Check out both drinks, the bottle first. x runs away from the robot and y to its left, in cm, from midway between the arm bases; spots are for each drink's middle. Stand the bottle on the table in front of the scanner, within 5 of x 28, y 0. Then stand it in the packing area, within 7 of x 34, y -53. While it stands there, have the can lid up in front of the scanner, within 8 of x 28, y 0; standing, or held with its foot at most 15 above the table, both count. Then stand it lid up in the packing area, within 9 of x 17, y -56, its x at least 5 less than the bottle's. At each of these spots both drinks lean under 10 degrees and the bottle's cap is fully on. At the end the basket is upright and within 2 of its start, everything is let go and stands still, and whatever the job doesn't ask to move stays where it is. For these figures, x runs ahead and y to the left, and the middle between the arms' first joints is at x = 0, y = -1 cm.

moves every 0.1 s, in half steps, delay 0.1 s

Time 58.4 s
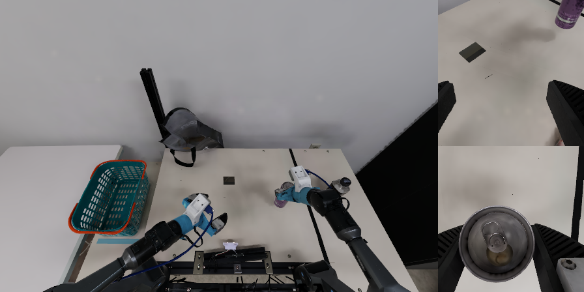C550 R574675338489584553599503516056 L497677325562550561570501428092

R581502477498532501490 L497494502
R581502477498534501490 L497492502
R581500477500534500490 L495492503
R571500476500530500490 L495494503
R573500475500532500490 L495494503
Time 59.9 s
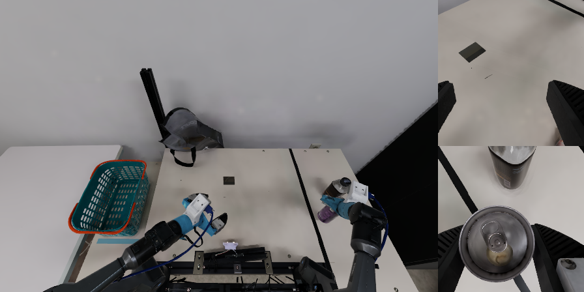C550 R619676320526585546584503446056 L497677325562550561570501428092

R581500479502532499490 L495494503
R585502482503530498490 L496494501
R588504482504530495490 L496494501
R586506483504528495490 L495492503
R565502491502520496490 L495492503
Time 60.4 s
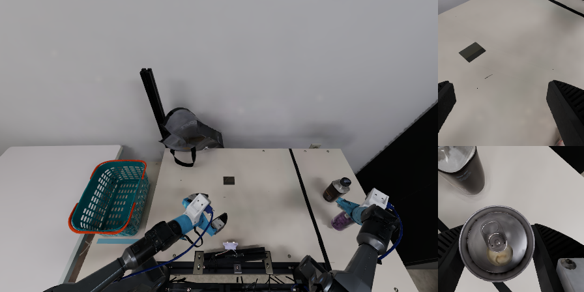C550 R633678313535586538570504429056 L497677325562550561570501428092

R554508496503516498490 L495494503
R548514498502514496490 L497492502
R545518498504512495490 L495492503
R539520497502510496490 L495494503
R533520494500508497490 L497492502
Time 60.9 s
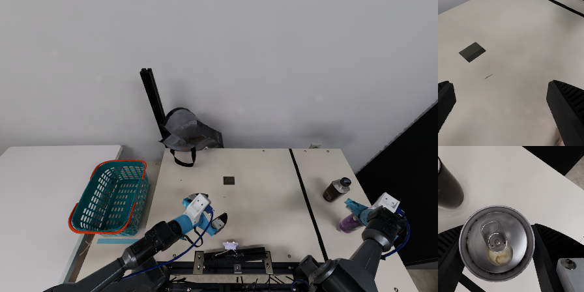C550 R641681311539585535562504422056 L497677325562550561570501428092

R528516498502508499490 L497492502
R524514500502506499490 L494492502
R520516501 L495494503
R516518501 L495494503
R512520504 L496492501
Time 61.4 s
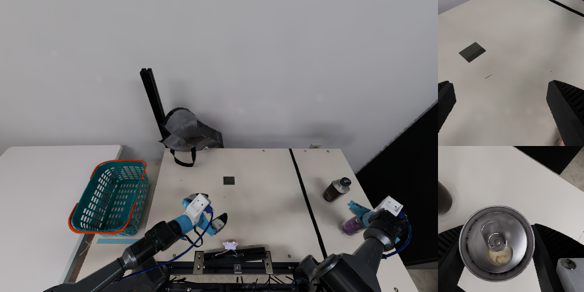C550 R645684309541585534559504419056 L497677325562550561570501428092

R511516505 L496494501
R511510505 L495492503
R509506506 L495492503
R509504506 L495494503
R508504504 L496494501
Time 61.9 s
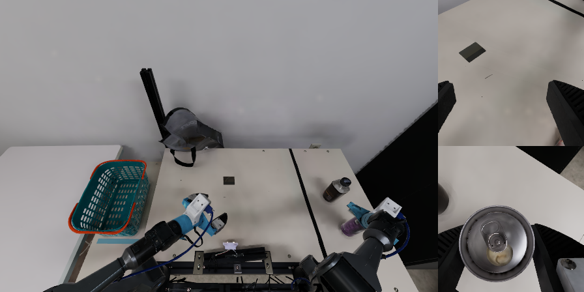C550 R645686309541585534559504419056 L497677325562550561570501428092

R508502504 L497492502
R508502504 L495494503
R508502504 L495492503
R508502504 L495492503
R506502505 L496492501
R506502505 L497492502
R506502505 L495494503
R506502505 L495492503
R506502505 L495492503
R506502505500502497534 L497494502
R506502505500502497534 L496494501
R506502505500502500528 L496492501
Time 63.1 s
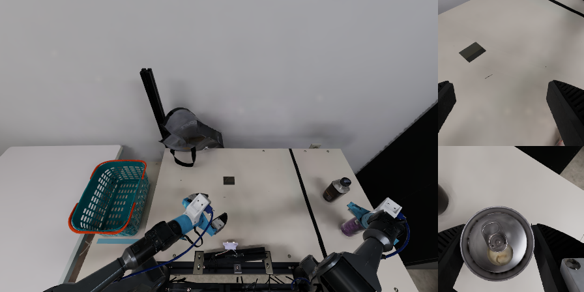C550 R645686309541585534558504419070 L497677325561550561570501428092

R505502504499500498509 L495494503
R485466489 L495494503
R467428477 L495494503
R454402466 L495492503
R451394466 L495492503
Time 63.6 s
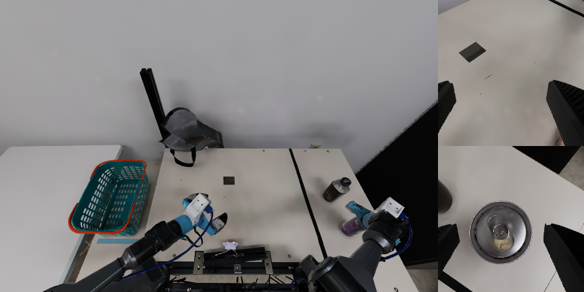C550 R642680308542584534558504418089 L497677325561550561570501428092

R465432475 L496494501
R482468486 L496494501
R495490493 L497492502
R499496496 L495492503
R500494497 L495494503
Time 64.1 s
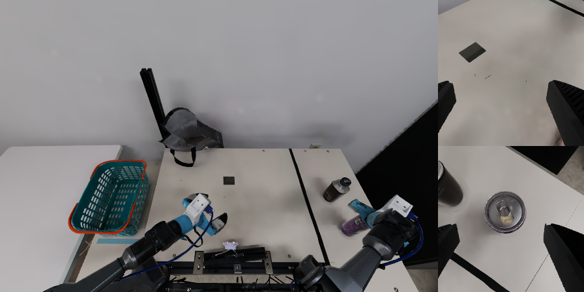C550 R637670304542584534558504419089 L497677325562550561570501428092

R503494498 L495492503
R503494498 L496492501
R503494498 L496494501
R503494498 L497494502
R503494498 L495492503
R502494499 L495492503
R500496497 L495494503
L495494503
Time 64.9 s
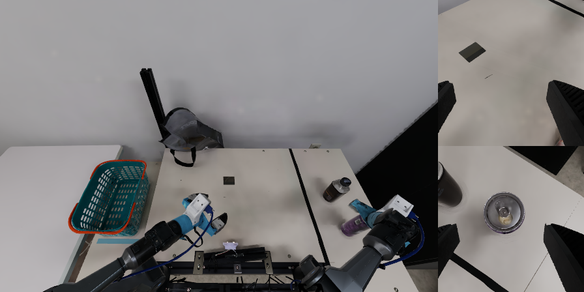C550 R637669304542584534558504419089 L497677325562550561570501428092

L495492503
L495492503
L495492503
L495494503
L496494501
L496494501
L497494502
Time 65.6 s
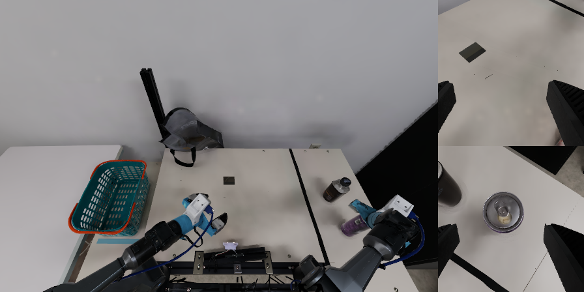C550 R637669304542584534558503419089 L497677325562550561570501428092

L495494503
L495494503
L495492503
L495492503
L495492503
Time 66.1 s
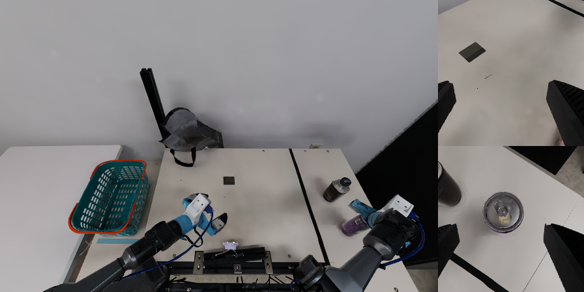C550 R637669304542584534558503419089 L497677325562550561570501428092

done
